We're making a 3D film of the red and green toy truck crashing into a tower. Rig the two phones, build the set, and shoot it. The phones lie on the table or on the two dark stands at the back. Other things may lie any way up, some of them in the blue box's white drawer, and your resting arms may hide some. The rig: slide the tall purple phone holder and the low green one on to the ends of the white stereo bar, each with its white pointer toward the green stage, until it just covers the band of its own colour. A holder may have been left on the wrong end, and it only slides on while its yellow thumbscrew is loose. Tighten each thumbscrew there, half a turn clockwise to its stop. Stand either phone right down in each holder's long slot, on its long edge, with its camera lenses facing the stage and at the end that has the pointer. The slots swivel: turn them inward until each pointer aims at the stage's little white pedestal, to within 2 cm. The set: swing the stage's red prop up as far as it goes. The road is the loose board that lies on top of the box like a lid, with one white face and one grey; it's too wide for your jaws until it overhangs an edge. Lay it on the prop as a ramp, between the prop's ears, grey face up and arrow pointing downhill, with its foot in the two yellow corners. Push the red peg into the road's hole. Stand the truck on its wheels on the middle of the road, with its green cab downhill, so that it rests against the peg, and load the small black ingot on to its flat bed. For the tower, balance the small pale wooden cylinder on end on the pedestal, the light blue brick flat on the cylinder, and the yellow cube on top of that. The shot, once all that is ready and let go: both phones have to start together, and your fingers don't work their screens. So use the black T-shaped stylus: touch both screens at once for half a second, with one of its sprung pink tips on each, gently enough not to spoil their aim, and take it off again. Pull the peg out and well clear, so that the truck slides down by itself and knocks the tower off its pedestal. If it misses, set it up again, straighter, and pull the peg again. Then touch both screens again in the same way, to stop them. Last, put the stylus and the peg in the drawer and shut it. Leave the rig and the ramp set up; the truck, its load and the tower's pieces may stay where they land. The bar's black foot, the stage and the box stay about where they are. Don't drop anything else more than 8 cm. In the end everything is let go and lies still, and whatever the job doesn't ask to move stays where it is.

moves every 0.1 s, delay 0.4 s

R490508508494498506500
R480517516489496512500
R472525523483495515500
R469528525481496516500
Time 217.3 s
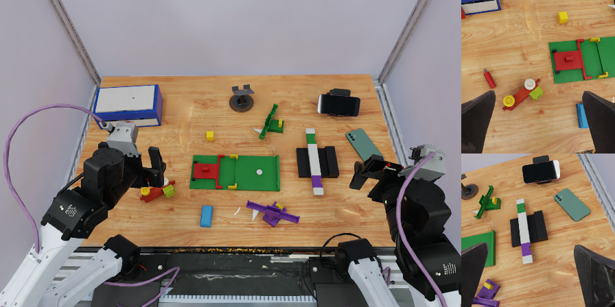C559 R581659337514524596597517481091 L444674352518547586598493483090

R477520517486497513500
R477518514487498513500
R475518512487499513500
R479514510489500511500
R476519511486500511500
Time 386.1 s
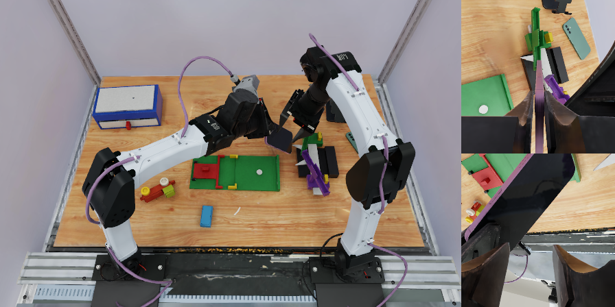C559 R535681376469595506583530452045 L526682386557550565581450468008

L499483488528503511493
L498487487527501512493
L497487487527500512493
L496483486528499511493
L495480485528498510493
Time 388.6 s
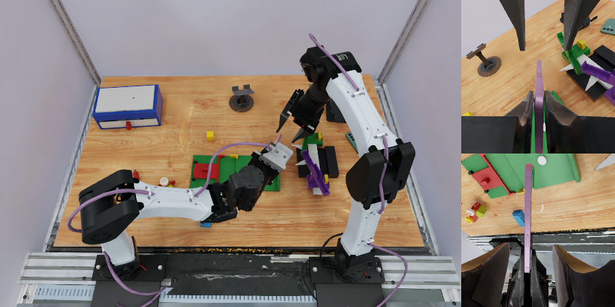C559 R535681376469595506583530452045 L527684365548510587582528451008

L501509496500501504493
L501508497500501503493
L500505499
L499502500
hold
hold
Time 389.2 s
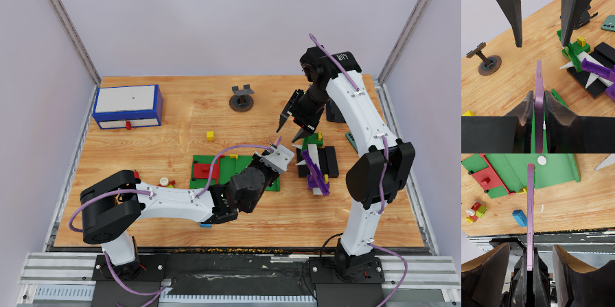C559 R535681376469595506583530452045 L528685364549511587581531450008

hold
R497505504501501502500
R495511507501501504500
R493517505500501504500
R493521500498501503500
R491520497498501503500
R489517495499501503500
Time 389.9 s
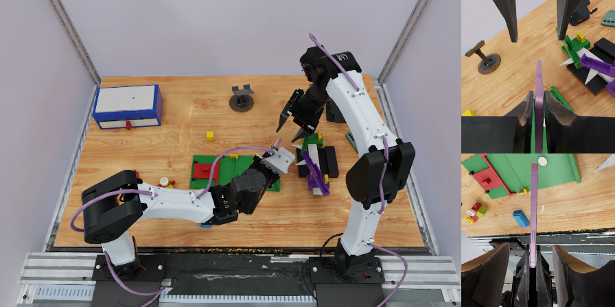C559 R535683377469595508582531453045 L528686364549511587581532450008

R489514494499501503500
R490510493
R493505493500501503500
R494503492
R495501491
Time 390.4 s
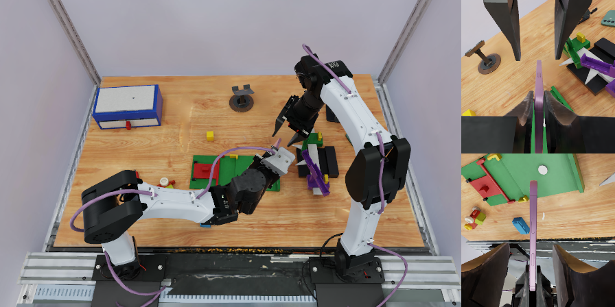C559 R533691377469595505582530451045 L528686364549511587581532450008

R495501489500500502500
R496498490
R497497490
R499498489500500502500
R500498489
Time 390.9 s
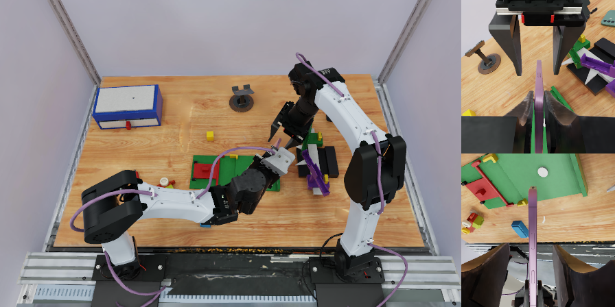C559 R530695376469595504582529450045 L528686364549511587581532450008

R500496490
R500494492
R500494492
R500494493
R499496496
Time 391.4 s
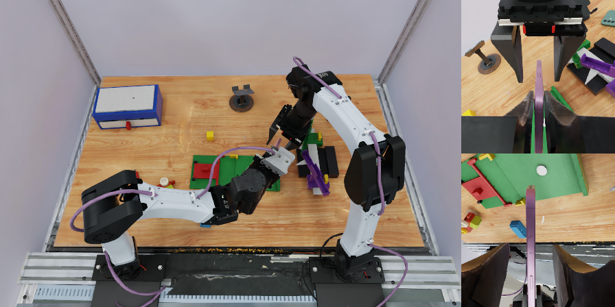C559 R530697375469595503582529451045 L528686364549511587581532450008

R499499498
R499502499
R500503499
R500503499
hold
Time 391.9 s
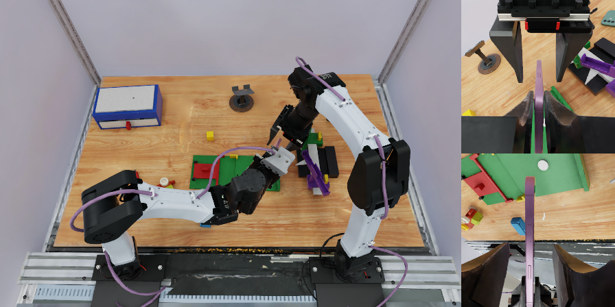C559 R530694374467594505581531451045 L528686364549511587581532450008

hold
hold
hold
R500500501500500500460
R500501501500500500460
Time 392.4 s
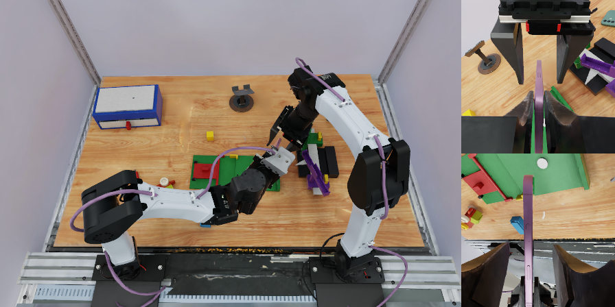C559 R530695373467594504581531451045 L528686364549511587581532450008

R500500501500500500468
R500501501499500500493
R500501501500500500493
R500500501500500500493
hold
hold
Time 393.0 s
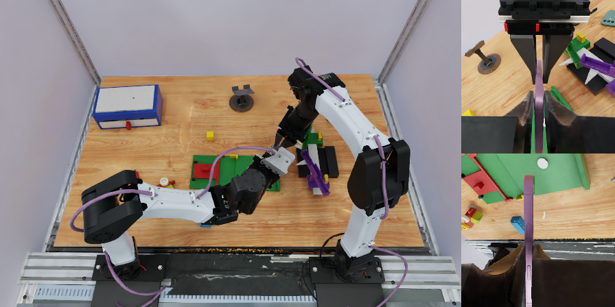C559 R530695373467594504581531451008 L528686364549511586581531450010

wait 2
L500500500500500500536
L500500500500500500536
L500500500500500501531
L500506500
L500510501499500504500
L500511501499500504500
L500510501499500504500
L497510497499499505500
L494510494499498505500
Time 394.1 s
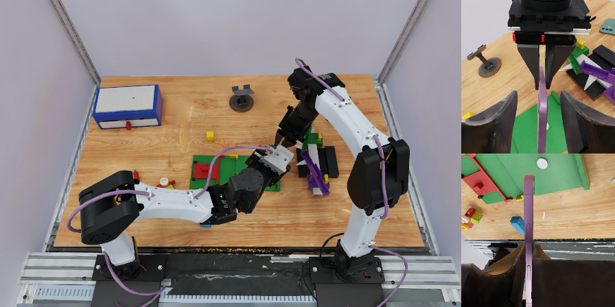C559 R530695373467594504581531451008 L527683364549509587582529451042

L490507488499497505500
L487503481499498505500
L485496472499499503500
L484487468
L486483470500500498500
L489486474500501498500
L492496484
